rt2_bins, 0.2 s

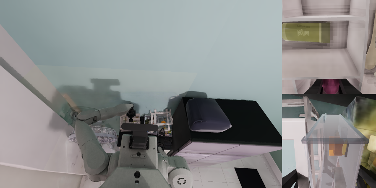R 396 -249 121, 97 -24 -3, -8 -18 -98, 71. L 542 113 107, -1 1 -100, -11 99 1, 20. Camera -62 -3 1315, 62 1 -78, 5 -100 2

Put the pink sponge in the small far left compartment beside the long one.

0 128 128 128 128 128 128 153 128 128 128 128 128 128 206
